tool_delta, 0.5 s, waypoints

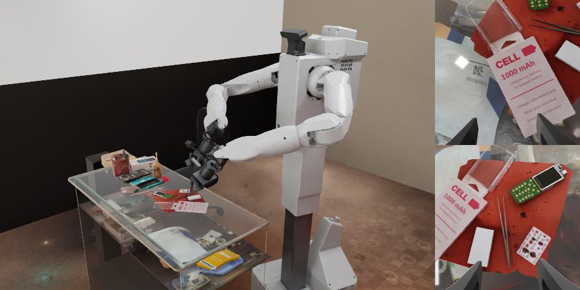R -115 734 1677, -50 76 -42, -56 9 83, 45. L -96 744 1483, -50 83 24, 52 6 85, 49. Base. Camera 860, 0 34 94, 100 0 0

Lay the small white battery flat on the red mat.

R503498498501500500501 L500500500500500500501 B500500499
